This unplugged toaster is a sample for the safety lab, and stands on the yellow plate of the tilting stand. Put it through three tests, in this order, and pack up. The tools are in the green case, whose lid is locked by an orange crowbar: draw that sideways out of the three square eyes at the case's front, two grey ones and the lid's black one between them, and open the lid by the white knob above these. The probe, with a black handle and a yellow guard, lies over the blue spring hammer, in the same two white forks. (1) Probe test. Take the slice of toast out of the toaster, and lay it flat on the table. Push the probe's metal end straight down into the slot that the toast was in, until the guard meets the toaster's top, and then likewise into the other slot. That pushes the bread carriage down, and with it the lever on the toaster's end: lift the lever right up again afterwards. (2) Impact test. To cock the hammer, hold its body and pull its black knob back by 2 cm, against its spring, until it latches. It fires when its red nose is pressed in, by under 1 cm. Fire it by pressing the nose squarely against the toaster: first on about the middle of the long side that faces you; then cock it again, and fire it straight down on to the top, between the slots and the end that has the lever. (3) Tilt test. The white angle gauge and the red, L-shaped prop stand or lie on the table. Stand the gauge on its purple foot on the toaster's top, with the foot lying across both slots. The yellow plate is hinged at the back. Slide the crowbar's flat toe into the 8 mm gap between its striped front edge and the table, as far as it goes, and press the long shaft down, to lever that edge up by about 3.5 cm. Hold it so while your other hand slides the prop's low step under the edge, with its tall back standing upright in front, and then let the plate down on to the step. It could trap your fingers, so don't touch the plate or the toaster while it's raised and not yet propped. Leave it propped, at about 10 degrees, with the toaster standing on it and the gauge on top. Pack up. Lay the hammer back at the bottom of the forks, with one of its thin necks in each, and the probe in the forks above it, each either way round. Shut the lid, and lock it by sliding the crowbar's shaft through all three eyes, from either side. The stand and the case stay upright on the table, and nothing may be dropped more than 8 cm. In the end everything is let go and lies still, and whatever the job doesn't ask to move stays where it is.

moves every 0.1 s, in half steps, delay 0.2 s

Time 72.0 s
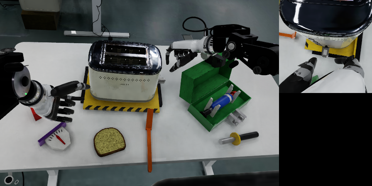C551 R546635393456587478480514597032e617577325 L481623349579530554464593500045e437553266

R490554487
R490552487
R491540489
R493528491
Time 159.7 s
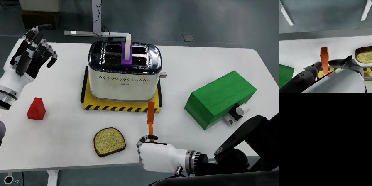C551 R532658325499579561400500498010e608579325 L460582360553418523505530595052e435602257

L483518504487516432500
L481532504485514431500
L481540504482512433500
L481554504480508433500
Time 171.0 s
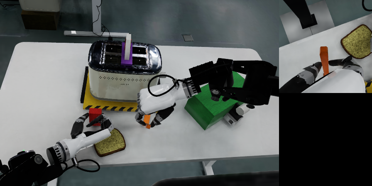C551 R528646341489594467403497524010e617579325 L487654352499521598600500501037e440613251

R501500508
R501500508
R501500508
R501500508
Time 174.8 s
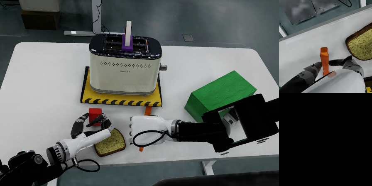C551 R525658334501597525403495523010e611579325 L487654353499520598600499501037e440614252

R505508495 L502504534
R505508495 L501500536
R506508497 L502500534
R507508495 L503504523e501494526
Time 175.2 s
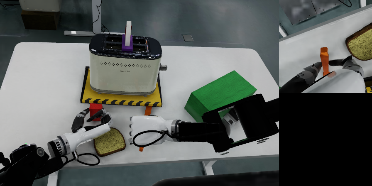C551 R525658334501597525403495523010e611579325 L487655359500519598600498500037e442615257

R505508495 L503504508e496490518
R504508497 L498504502
R507508495 L494502499
R507508495 L496502499
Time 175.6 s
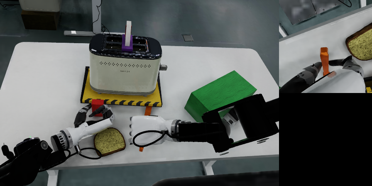C551 R525658334501597525403495523010e611579325 L488655362501518598600497499037e443615260

R504508497 L496502499
R504508497 L496502499
R507508495
R507508495
R504508497
R504508497
R507508495
R507508495
R504508497
R506502499494500499494
R506498499490500501494
R507492505482500502494
R507486509475500503494
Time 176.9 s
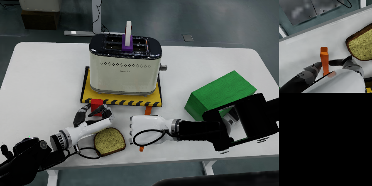C551 R525657334500598522403495523010e612578325 L487655362501518598600498500037e442615261

R508484513475502503494
R508484515477502503494
R506488515481502504494
R506490513488502502494
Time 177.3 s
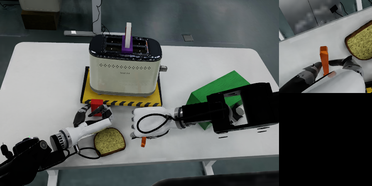C551 R526654335497600504403496523010e615577325 L487655362501518598600498500037e442615261

R505496507494500501494
hold
hold
hold
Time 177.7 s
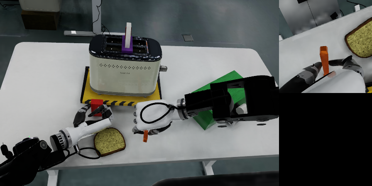C551 R527652337496600499403497524010e617576325 L487655362501518598600498500037e442615261

hold
R499496496490504503494 L500500500500500500514
R497490490479506505494 L500500500500500500511
R494494469490504503494
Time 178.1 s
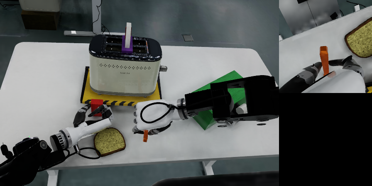C551 R526652337495600496403496525010e617576325 L487655362501518598600498500037e442615261

R490500450502502498494
R499496447523498497494
R507490459542498499494
R536518454553488495494 L502494500502500500515
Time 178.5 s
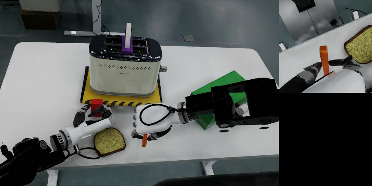C551 R526651330495600499404496528010e617577325 L487655362501519598600498500039e442615261

R559548445558480487494 L502490500502500500515
R533558450542484489494 L502484482500500500509e483480490
R497554457525488493494e470578494 L500482466e477472477
R491538477511494495494e491566493 L484474439500496500500
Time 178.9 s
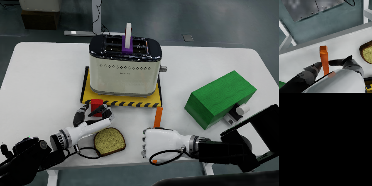C551 R535659322500593537402493517010e616580325 L487653362500518598600498500050e441613258

R496526481 L466462423500488500500
R497508496500500500514 L437454427498476500500
R499504496500500500511 L417450437498470500500
R501504496500498500506e508514497 L431462453500476502500
